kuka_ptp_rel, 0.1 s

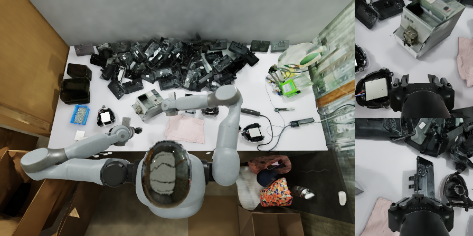R joints 22 80 -92 94 156 -3 80, 462 -85 63, 30 -37 -88, 1 -92 39, 2. L joints 148 1 -78 -142 -119 24 -55, 292 244 121, 36 -8 -93, -14 -99 3, 54. Camera -9 -28 1302, 30 0 -95, 0 -100 0

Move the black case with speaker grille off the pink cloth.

R: PTP_REL {A1 -1.01, A2 -0.21, A3 0.47, A4 -0.35, A5 -0.75, A6 -0.15, A7 0.25}
R: GRIP(0.0)
L: PTP_REL {A1 0.51, A2 5.90, A3 -0.79, A4 1.28, A5 -5.52, A6 -3.85, A7 -1.97}
L: GRIP(32.2)
